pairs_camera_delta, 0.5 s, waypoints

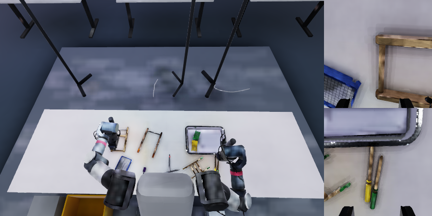R 441 364 1222, 6 44 90, 100 1 -7, 45. L -374 310 1353, 0 72 70, 4 -70 72, 45. Camera 1400, -1 -53 -85

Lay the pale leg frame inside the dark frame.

L: position x=+1 y=+11 z=+14 rotation rx=+0.0 ry=-0.2 rz=-0.2 grip=-20
